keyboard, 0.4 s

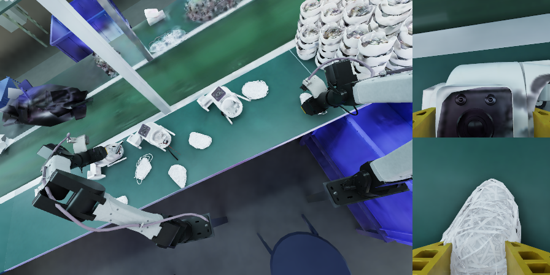R 224 705 393, -26 87 41, 85 0 53, 38. L -749 634 245, -27 85 46, 94 14 30, 69. Camera 719, -27 89 37, 96 29 0

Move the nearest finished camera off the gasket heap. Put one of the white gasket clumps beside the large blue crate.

R> f2 x38 L> f1 x40
